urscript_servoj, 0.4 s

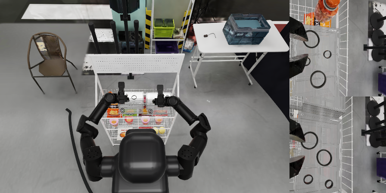R joints -55 -36 58 -88 -118 46 -69, 580 -151 141, 49 1 -87, 1 -100 0, 28. L joints -53 26 -46 -77 109 55 71, 608 141 139, 48 1 -88, 2 -100 0, 28. Camera -150 -6 1402, 53 -2 -85, -2 -100 2
servoj([-0.9673, -0.6329, 1.0069, -1.5289, -2.0536, 0.8013, -1.2035]) # right
rq_move(178) # right
servoj([-0.9229, 0.4514, -0.7981, -1.3375, 1.9100, 0.9605, 1.2408]) # left
rq_move(180) # left

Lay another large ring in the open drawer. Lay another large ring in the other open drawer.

servoj([-0.9716, -0.6233, 1.0133, -1.5067, -2.0360, 0.8051, -1.1837]) # right
rq_move(204) # right
servoj([-0.9298, 0.4436, -0.8058, -1.3144, 1.8888, 0.9622, 1.2173]) # left
rq_move(204) # left
